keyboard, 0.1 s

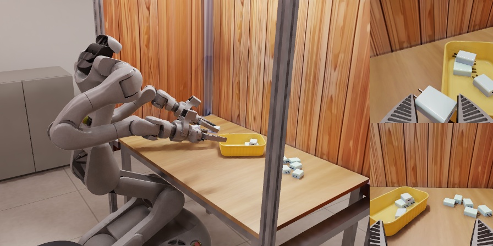R 133 622 1540, 77 32 55, 58 -3 -81, 119. L 159 717 1884, 84 53 13, 15 1 -99, 57. Camera 814, 0 34 94, 100 0 0

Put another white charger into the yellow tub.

L> d22 r1 s13 x35
